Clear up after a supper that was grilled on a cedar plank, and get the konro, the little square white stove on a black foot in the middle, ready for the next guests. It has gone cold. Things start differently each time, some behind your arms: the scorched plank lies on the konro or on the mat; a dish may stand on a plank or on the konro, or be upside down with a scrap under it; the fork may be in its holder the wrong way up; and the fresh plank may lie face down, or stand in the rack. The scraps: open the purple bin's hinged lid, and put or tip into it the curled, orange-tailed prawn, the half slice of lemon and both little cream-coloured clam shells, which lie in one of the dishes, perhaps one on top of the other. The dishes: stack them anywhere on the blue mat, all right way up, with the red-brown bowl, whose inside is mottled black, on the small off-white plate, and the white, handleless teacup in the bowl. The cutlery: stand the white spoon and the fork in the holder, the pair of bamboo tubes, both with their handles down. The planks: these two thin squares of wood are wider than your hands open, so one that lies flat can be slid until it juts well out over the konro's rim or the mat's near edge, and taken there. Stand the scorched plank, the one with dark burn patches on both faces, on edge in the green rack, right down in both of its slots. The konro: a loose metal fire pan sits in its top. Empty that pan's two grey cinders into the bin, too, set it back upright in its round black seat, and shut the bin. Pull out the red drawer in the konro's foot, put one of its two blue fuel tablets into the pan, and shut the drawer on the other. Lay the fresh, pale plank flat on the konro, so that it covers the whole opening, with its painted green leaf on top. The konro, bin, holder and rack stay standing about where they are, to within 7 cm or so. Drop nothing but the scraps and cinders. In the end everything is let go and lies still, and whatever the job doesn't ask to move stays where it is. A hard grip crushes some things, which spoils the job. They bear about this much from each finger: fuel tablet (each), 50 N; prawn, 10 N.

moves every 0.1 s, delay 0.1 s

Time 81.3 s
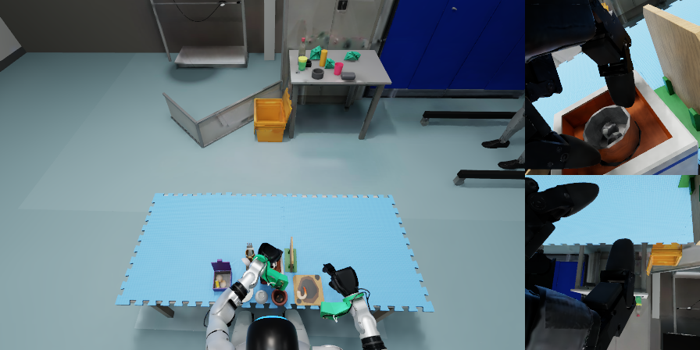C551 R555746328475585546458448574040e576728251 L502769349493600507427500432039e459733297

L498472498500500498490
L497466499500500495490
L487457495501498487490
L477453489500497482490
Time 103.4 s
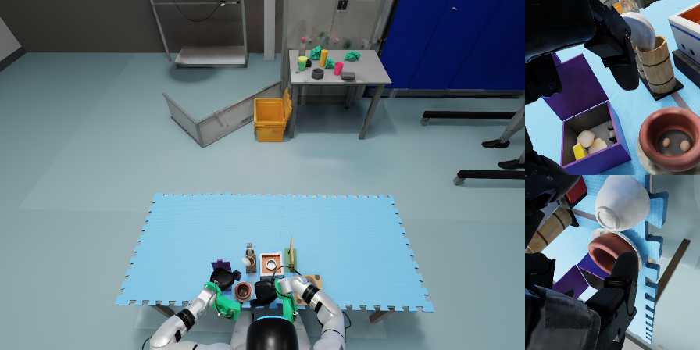C551 R492780319489597522411501455069e548733294 L459767324497600505431501428082e422715273

R498499502
R497498501
R496497501
R496497501
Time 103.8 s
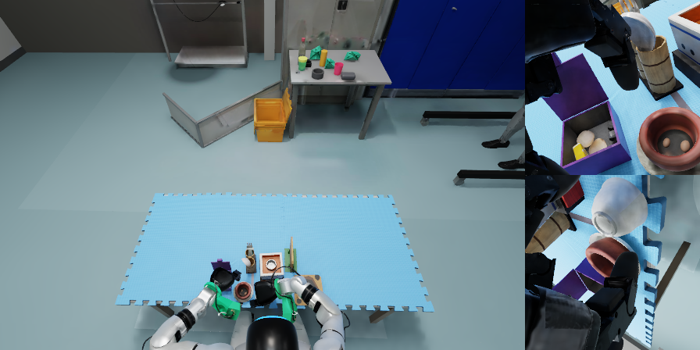C551 R493780319490597522411501455069e547734295 L459767324497600505431501428082e422715273

R497498501
R498499500
hold
hold
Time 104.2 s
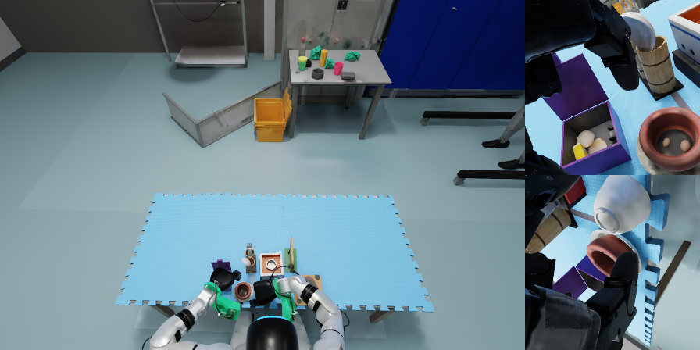C551 R492779319489597523411501454069e547733295 L459767324497600505431501428082e422715273

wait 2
R499505502
R498510503
R499515504
R500517505
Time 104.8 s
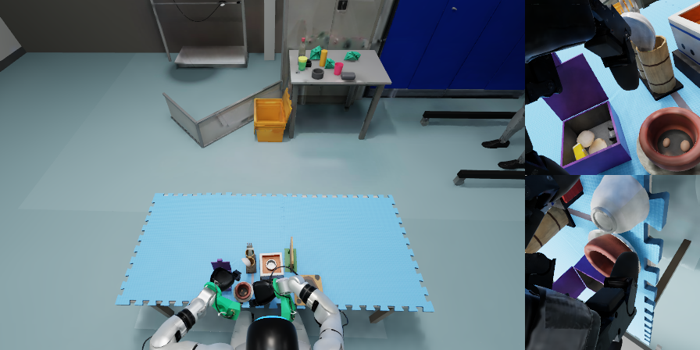C551 R491782320489597523411501454069e545733295 L459767324497600505431501428082e422715273

R501515505
R501513504
R502508502
R502504501
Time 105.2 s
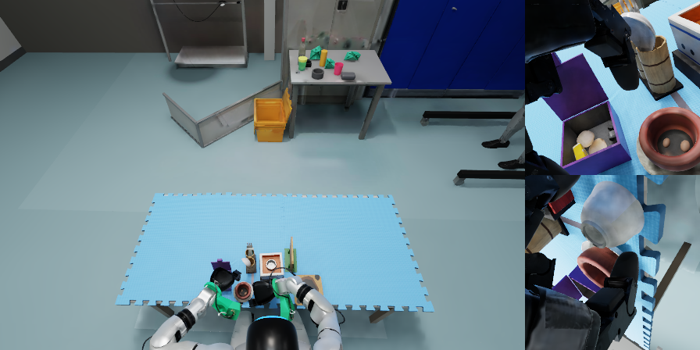C551 R490786321489597523411501454069e542734296 L459767324497600505431501428082e422715273

R501501500500500500460
R502501500500500500460
R501501500500500500460
R502501500500500499460
